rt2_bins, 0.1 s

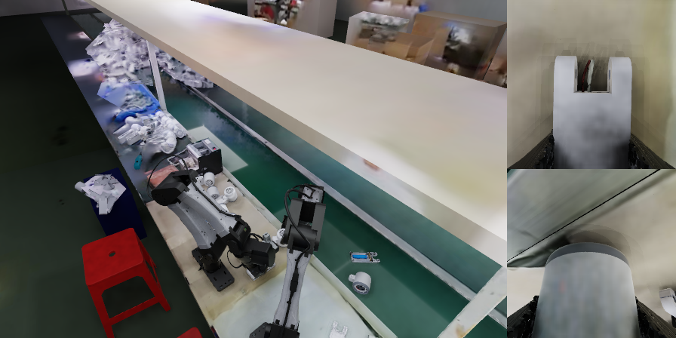R 281 116 43, -38 31 -87, -65 -76 2, 54. L 138 76 15, 42 1 -91, 3 -100 0, 41. Camera -238 -383 931, 47 63 -61, 80 -60 0

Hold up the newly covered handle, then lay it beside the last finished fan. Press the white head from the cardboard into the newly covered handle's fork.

0 125 127 134 131 121 137 220 128 129 134 129 127 128 255
